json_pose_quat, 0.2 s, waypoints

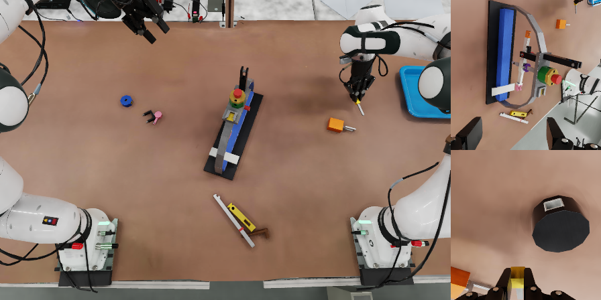R 525 -529 58, -51 -16 -85, 30 -95 0, 16. L 521 227 420, -41 -60 -69, -14 -70 70, 70. Camera -88 36 1046, 36 0 -93, -1 -100 0
{"right": {"position": [0.525, -0.529, 0.058], "rotation": [0.043, 0.950, 0.145, -0.273], "gripper": 0.016}, "left": {"position": [0.521, 0.227, 0.420], "rotation": [0.357, 0.907, -0.145, -0.169], "gripper": 0.070}}

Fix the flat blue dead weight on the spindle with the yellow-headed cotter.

{"right": {"position": [0.513, -0.512, 0.139], "rotation": [-0.031, 0.961, 0.107, -0.255], "gripper": 0.000}, "left": {"position": [0.526, 0.284, 0.357], "rotation": [0.383, 0.883, -0.248, -0.106]}}
